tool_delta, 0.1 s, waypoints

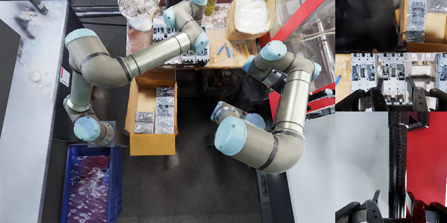R 613 729 220, 79 0 -62, 62 0 79, 48. L 128 893 632, 0 100 0, -100 0 -2, 45. Camera 1109, 0 97 24, 100 0 0

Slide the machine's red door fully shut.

R500496503502500499499 L501500500500500500501
